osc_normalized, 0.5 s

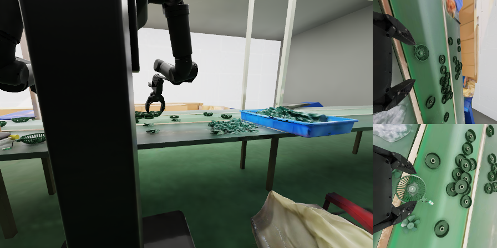R 508 -158 70, 39 12 -91, 29 -96 0, 92. L 466 328 109, 75 -23 -62, -27 -96 3, 108. Camera -598 -123 212, 95 -23 -20, -24 -97 0

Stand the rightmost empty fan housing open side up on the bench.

[-0.696, -0.229, -0.041, 0.000, 0.000, 0.000, -0.58, 0.000, 0.000, 0.000, 0.000, 0.000, 0.000, -1.00]
